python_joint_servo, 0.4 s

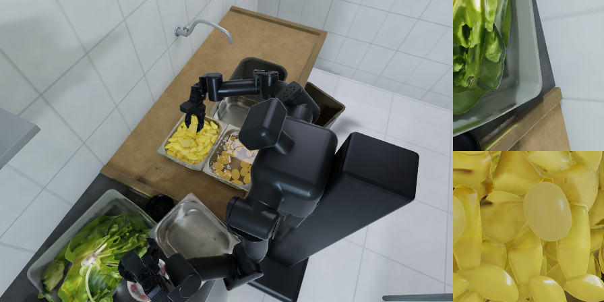R joints -45 -45 49 -84 5 28 73, 505 -225 107, 4 37 -93, 100 -9 1, 55. L joints 4 7 47 -130 -30 47 -91, 379 434 242, 76 -32 -57, -39 -92 0, 103. Camera -13 443 1281, 21 -45 -86, -90 -43 0
right.servo_j([-0.792, -0.779, 0.860, -1.473, 0.085, 0.491, 1.282])
right.gripper.move(0.055)
left.servo_j([0.064, 0.124, 0.816, -2.275, -0.526, 0.819, -1.582])
left.gripper.move(0.103)

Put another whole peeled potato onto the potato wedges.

right.servo_j([-0.793, -0.779, 0.861, -1.474, 0.086, 0.496, 1.283])
right.gripper.move(0.075)
